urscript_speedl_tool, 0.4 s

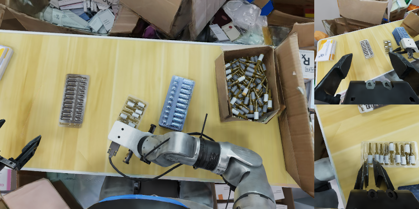R -79 730 66, -52 83 22, 41 1 91, 10. L -281 545 65, 35 58 73, 91 -4 -41, 82. Camera 753, 0 98 22, 100 0 0

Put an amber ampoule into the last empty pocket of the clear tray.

speedl(in_tool([0.001, 0.000, 0.000, 0.01, 0.00, -0.01]), a=5) # right
rq_move(181) # right
speedl(in_tool([0.000, 0.000, 0.000, 0.00, 0.00, 0.00]), a=5) # left
rq_move(0) # left
